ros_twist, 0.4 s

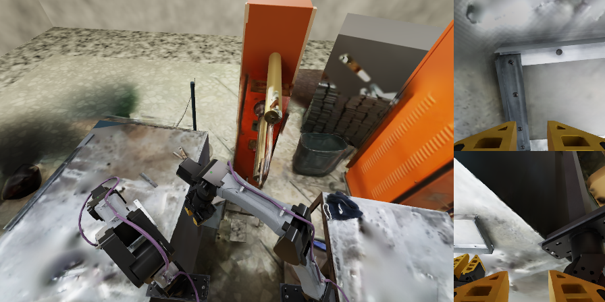R 177 189 182, -16 32 -93, -69 -71 -12, 23. L 144 434 63, -2 5 -100, 69 72 2, 15. Camera -94 67 852, 65 4 -76, 9 -100 2

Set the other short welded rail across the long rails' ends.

right_twist: {linear: {x: 0.000, y: 0.000, z: 0.000}, angular: {x: 0.00, y: 0.00, z: 0.00}}
right_gripper: {position: 0.023}
left_twist: {linear: {x: 0.131, y: 0.026, z: -0.005}, angular: {x: 0.12, y: 0.01, z: -0.72}}
left_gripper: {position: 0.027}
